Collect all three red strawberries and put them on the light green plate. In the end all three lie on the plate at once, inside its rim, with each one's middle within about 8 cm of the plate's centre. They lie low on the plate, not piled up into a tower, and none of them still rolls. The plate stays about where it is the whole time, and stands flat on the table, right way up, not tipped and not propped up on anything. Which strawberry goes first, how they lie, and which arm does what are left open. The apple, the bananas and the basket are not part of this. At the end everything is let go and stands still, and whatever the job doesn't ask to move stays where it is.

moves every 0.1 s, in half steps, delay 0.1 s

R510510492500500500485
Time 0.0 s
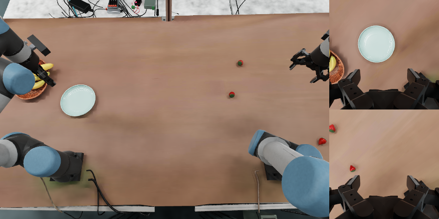C567 R638677364499600501574501433085 L374676360500600500574500433085

R522520482500500500485
R540538466500502500485
R554552453
R575572435500506500495
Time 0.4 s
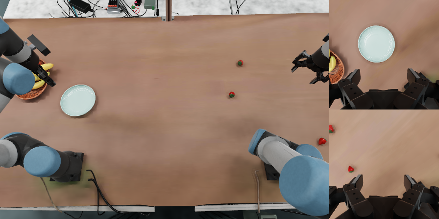C567 R641679362500600501574501433072 L374676360500600500574500433085

R589586423498506500500
R607604407498508500500
R621618395498510500500
R631628385498510500500
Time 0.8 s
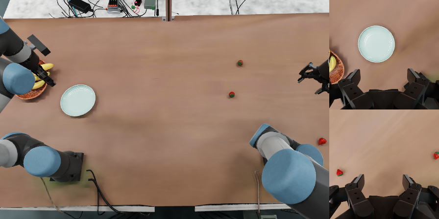C567 R651688354500600501573501431070 L374676360500600500574500433085

R637634381498512500500
R639636377498512500500
R639638377498512500500
R637638375500510502500
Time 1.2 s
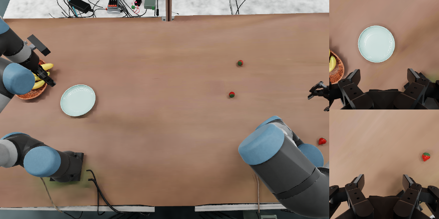C567 R668704341500600501569500428070 L374676360500600500574500433085

R635640377500510502500
R625638383500510502500
R617634393500510502500
R597626409498508502500
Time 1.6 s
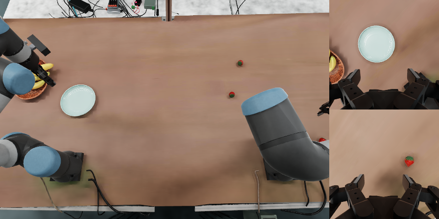C567 R686719327500600500566500425070 L374676360500600500574500433085

R581618423498508502500
R555604445
R534592462
R516570476
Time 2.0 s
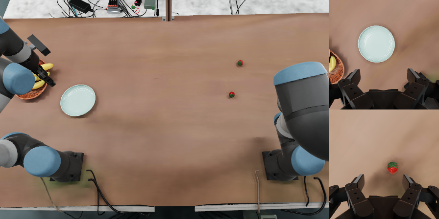C567 R697733317500600500564500423070 L374676360500600500574500433085

R504550488
R498532492
R496520496
R494514498
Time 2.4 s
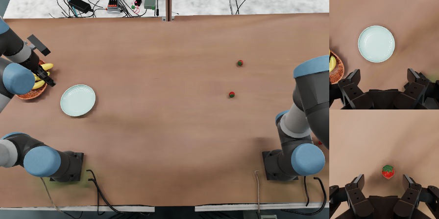C567 R699739315500600500563499423070 L374676360500600500574500433085

R494510498
R494508498
R494506498
R496504500
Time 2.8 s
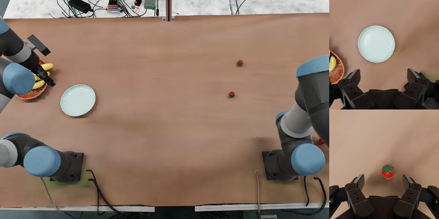C567 R699741315500600500563500423070 L374676360500600500574500433085

hold
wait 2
R502512498
R506526496
R510544492
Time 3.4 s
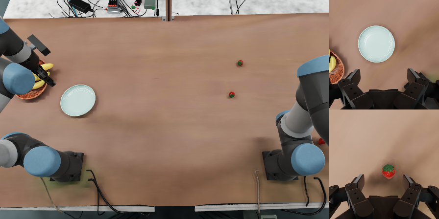C567 R698741315499600500563500422070 L374676360500600500574500433085

R512558488500498500500
R512558488
R512556488
R508542490500498498490
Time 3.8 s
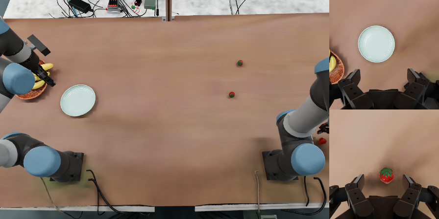C567 R699748314499600500564500423070 L374676360500600500574500433085

R506530494500498498490
R504518496500498498480
R502508498502500500480
R502504498502500500477
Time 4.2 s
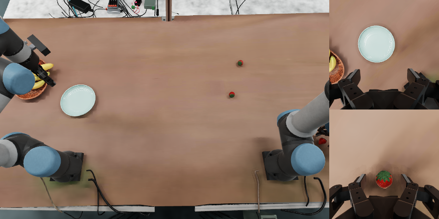C567 R700752313500600500564500423061 L374676360500600500574500433085

R502500498500500500480
R502498500500500500460
R502496500500500500460
R502496500500500500460
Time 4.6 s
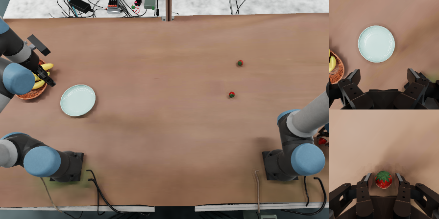C567 R700752313500600500564500423041 L374676360500600500574500433085

R502496500500500500460
R504496500500500498471
R504496500500500498473
R504496500500500498473
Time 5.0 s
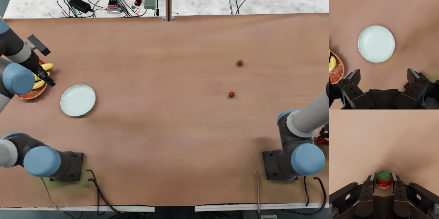C567 R700752313499600500564500423026 L374676360500600500574500433085

R504498500500500500473
hold
hold
hold
hold
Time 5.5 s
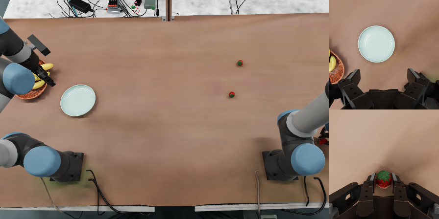C567 R701752313500600500564500423026 L374676360500600500574500433085

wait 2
R496486500
R496468500
R490440508
R486416516
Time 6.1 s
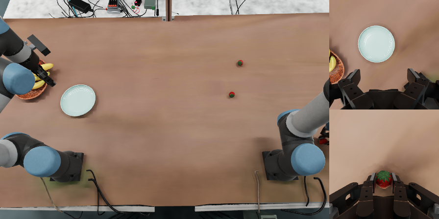C567 R700750313499600500564500423026 L374676360500600500574500433085

R464408546
R443408575
R413428611
R389448639
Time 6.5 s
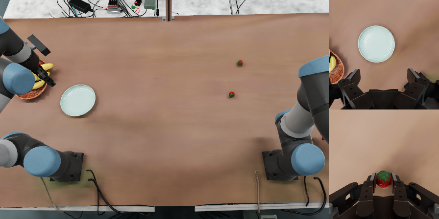C567 R697740317499600500564501423026 L374676360500600500574500433085

R360466647500498498490
R340480646
R319488628
R303494612500496498490
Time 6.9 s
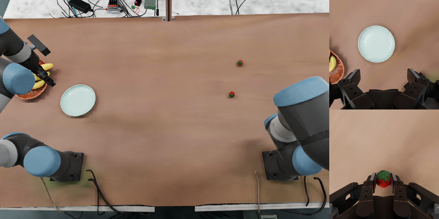C567 R682736334499600500564500424026 L374676360500600500574500433085

R291496588
R281498570
R275498552
R272500538
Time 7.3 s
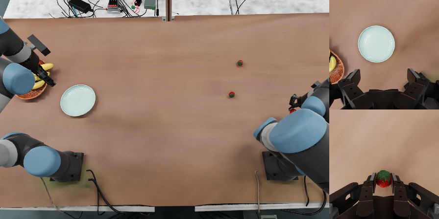C567 R657735347500600500565500424026 L374676360500600500574500433085

R270500528500498500490
R270500524
R270500522
R270500522502496500490
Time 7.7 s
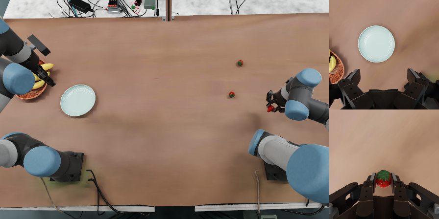C567 R630735352500600499566500425026 L374676360500600500574500433085

R268500522
R268500522
R268500522
R266500522
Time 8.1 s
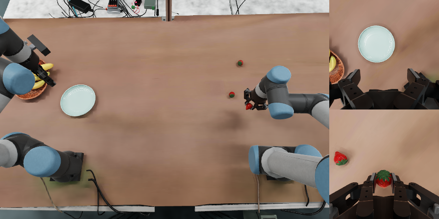C567 R603735355500600500567500426026 L374676360500600500574500433085

R266504522500498500490
R266506522
R274516522
R282526520
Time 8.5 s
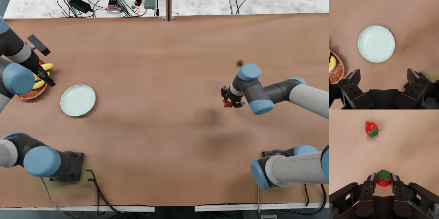C567 R575735358500600500567500426026 L374676360500600500574500433085

R310544518500498500490
R334562514
R380574511
R418582507
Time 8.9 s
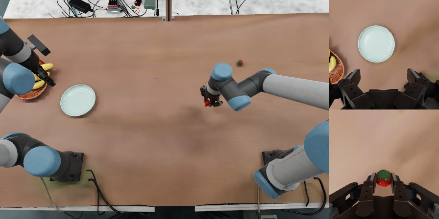C567 R551740360500600499568500426026 L374676360500600500574500433085

R452572504
R474560502
R486542500
R492528500
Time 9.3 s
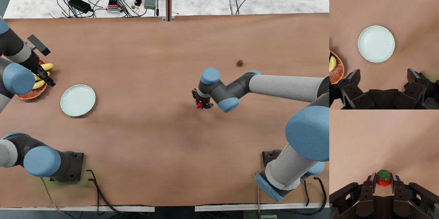C567 R544748361500600499568499427026 L374676360500600500574500433085

R496518498502500500520
R498510498500500500520
R500506496500500500520
R500504496500500500520
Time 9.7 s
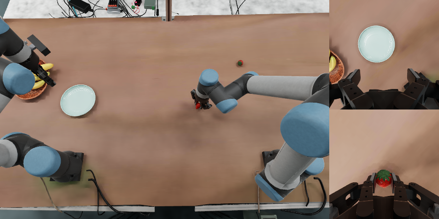C567 R543751361500600500568500427028 L374676360500600500574500433085

R502504496500500500517
R502502496
R502502496
hold
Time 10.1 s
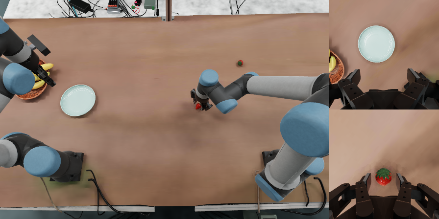C567 R543751361500600500568500427046 L374676360500600500574500433085

hold
hold
hold
hold
R500488502 L516506500500500500485
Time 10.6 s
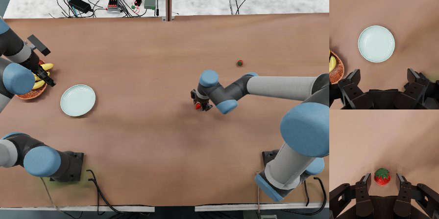C567 R543752361500600500568500427046 L374676360500600500574500433085

R500478500 L532510500500500500485
R502460502 L560520501500500500485
R502444504 L584528503
R514430520500500500524 L614538503
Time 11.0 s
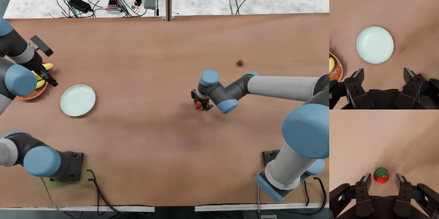C567 R544750360500600499568499427046 L378677360500600499574500433071

R524420534500500500524 L638548503
R545422556500502502524 L666558502500502500500
R561428575502504502524 L686564502
R577440589502506502513 L702570500500504500500
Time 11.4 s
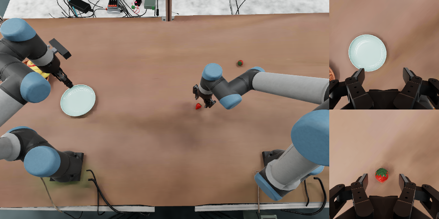C567 R547742363500600499568499427063 L393682360500600499574500432070

R585452599502506500500 L710572500
R591464605502506500500 L716574498
R595474609502506500500 L718576498500504500500
R597480611502506500500 L720576498
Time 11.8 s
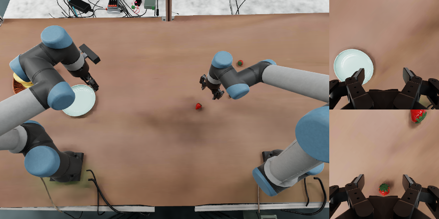C567 R556736374500600499566499425070 L418691361500600499573500431070

R597486611502508500500 L720576498
R599490611500508500500 L722574500502504498500
R599494611500508500500 L722574500
R599496611500508500500 L722574500
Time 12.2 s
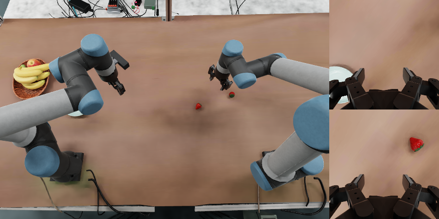C567 R568735387500600500564500423070 L444700361499600499572500430070

R599498609500506500500 L722574500500504498500
R599498609500506500500 L722574500
R599500609500506500500 L722574500
R601500609500506500500 L722574500500504500500
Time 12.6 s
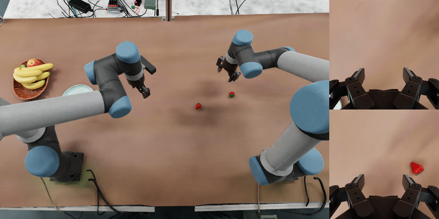C567 R579734400500600500562500421070 L470709361500600500571500429070

R601500611500508500500 L722574500
R601502611500508500500 L722576502
R601502611500508500500 L722576502502504500500
R601506609500508500500 L722578502
